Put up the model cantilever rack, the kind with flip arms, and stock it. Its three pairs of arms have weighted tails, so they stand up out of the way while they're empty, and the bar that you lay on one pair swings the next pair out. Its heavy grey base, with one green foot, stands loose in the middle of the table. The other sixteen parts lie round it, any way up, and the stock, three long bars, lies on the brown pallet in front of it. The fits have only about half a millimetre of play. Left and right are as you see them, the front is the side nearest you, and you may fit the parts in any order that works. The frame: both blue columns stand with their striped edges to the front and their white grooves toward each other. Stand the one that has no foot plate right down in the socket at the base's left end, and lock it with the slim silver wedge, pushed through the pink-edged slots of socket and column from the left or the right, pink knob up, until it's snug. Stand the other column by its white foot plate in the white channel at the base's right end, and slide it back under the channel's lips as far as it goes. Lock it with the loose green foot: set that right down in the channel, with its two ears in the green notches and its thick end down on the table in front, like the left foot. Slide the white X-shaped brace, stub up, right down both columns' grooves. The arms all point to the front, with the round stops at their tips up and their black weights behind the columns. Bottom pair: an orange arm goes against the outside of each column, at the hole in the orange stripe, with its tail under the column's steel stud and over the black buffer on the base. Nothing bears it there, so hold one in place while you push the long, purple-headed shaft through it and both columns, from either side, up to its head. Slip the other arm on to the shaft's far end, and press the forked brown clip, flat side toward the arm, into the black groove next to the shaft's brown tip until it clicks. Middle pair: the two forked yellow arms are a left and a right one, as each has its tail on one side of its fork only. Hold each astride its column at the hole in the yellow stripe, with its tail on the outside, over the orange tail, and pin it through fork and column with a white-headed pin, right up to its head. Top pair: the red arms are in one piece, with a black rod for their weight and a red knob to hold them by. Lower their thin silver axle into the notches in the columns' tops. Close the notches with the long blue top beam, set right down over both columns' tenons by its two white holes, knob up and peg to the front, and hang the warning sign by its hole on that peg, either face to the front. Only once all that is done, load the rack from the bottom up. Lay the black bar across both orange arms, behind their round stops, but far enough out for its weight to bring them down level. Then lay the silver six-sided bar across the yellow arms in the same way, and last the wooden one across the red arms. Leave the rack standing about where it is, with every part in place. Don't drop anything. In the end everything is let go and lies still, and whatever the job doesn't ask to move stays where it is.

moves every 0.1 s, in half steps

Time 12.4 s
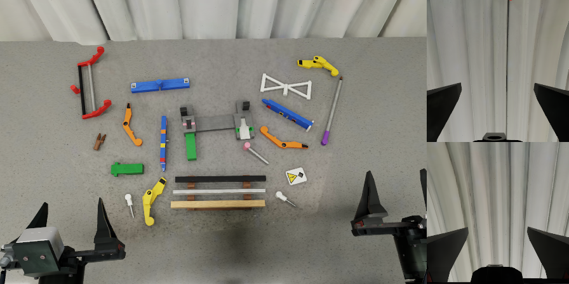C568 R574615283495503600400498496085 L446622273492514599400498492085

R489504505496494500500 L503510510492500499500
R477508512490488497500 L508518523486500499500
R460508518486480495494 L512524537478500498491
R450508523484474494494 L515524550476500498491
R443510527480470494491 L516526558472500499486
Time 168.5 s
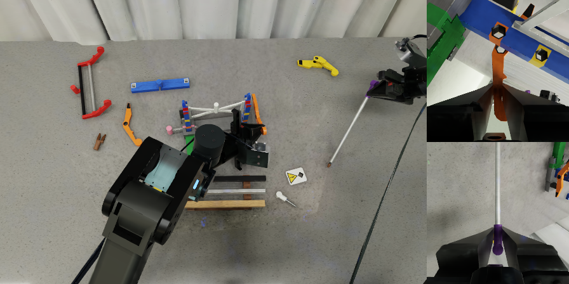C568 R593654341456586528412453505011 L534673330579526556494413550010

R497502530503538526490
R497504530503536526490
R497508532501536528490
R497512532501534530490
R497518528499534530490
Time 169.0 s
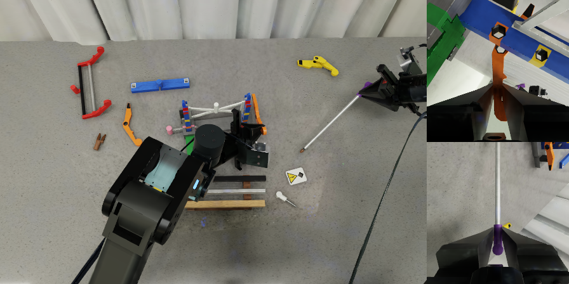C568 R591659345448577537429437530011 L534673330579526556494413550010

R499520528497534530490
R499518530497532530490
R501520528495530532490
R501522526493530531490
R504526522491530531490
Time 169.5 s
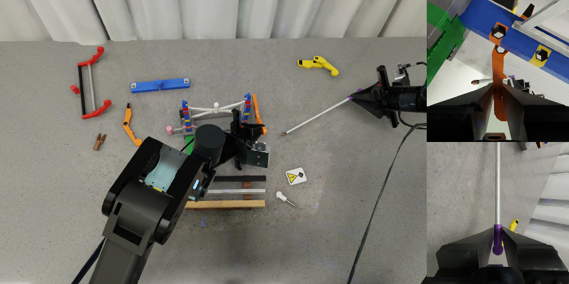C568 R590668348441568544455427552011 L534673330579526556494413550010

R504526520491530531490
R506524517491528527490
R509518515494524522490
R509512513496518518490
R507502511501512510490
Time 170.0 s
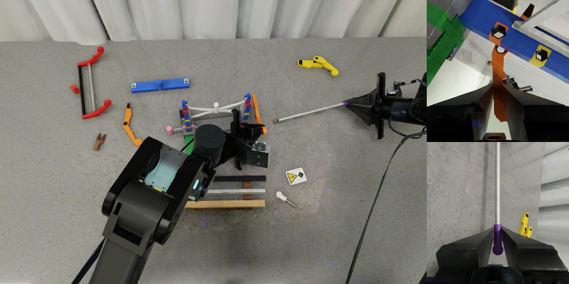C568 R591676348438562549480428566011 L534673330579526556494413550010

R507498507501510506490
R508496505502510504490
R512494503500510504490
R512494503500510504490
R514492503502512504490
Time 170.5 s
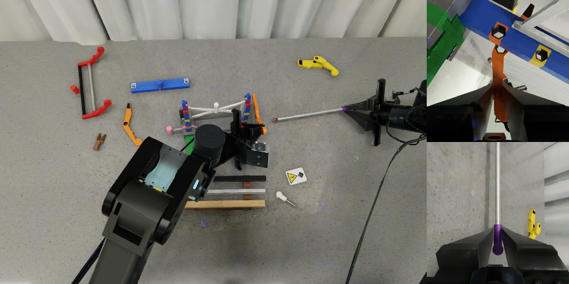C568 R591679346439561550487430570011 L534673330579526556494413550010

R512492505502510502490
R513484511506506501490
R511480515508502497490
R509480515508502497490
R509480515506502497490
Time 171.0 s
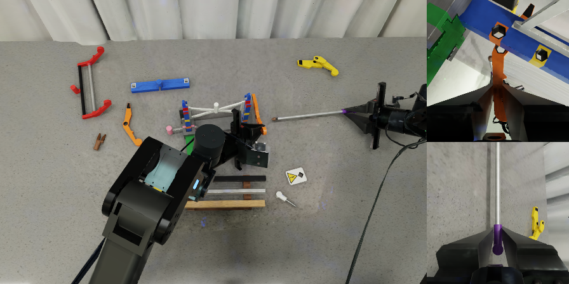C568 R591681345439561551492431572011 L534673330579526556494413550010

R509480515506502497490
R509480513506500497490
R507486511
R504494504
hold
